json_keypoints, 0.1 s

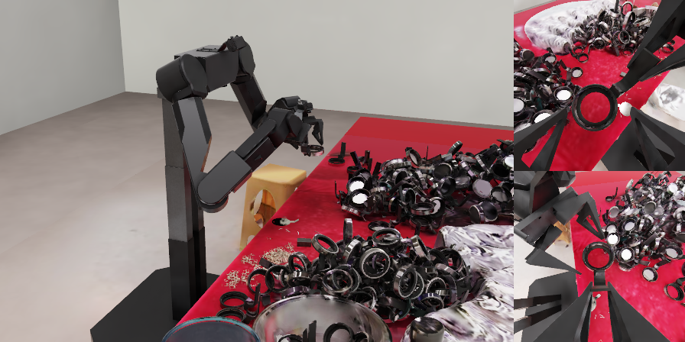R 444 2 280, 19 74 -64, 97 -25 0, 21. L 441 83 252, 57 -52 -64, -68 -73 -1, 94. Base. Camera 951 -1727 835, -34 88 -34, 93 36 0
{"right": {"points": [421.3, -87.5, 356.9, 424.4, 6.7, 279.9, 464.0, -3.5, 279.8]}, "left": {"points": [373.3, 145.5, 328.2, 402.3, 41.3, 250.9, 480.5, 124.7, 252.4]}, "base": [0.0, 0.0, 0.000]}

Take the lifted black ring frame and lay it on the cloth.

{"right": {"points": [421.5, -87.4, 356.7, 434.7, 4.3, 279.7, 454.0, -0.8, 279.7]}, "left": {"points": [377.0, 144.8, 322.9, 406.4, 41.7, 244.7, 483.5, 125.1, 246.3]}}
